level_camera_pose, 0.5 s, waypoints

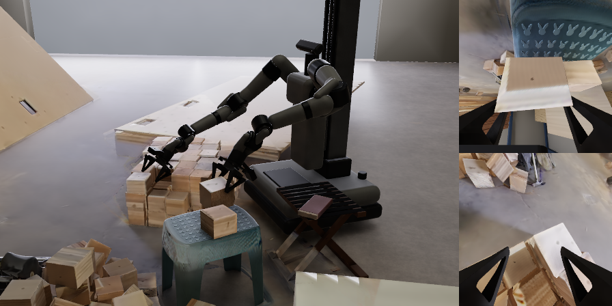R -352 803 1917, -60 69 -41, -74 -28 61, 89. L -31 657 1469, -50 78 -38, 54 -6 -84, 87. Camera 1050, 0 34 94, 100 0 0
R412701729440569459426472561089 L492664617450578462554494416087

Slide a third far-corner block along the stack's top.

R412701729440569459426472561090 L485664608448577464552495415047
